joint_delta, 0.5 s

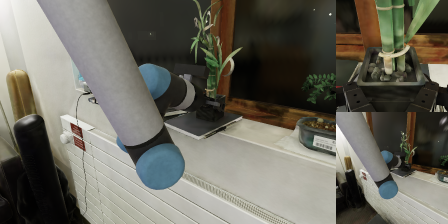R joints -210 -37 105 -219 -61 -15, 752 -142 54, 91 4 -42, 4 -100 0, 66. Camera 189 -481 271, 70 63 -34, 66 -75 -2

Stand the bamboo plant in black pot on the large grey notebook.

R501499502499500500519
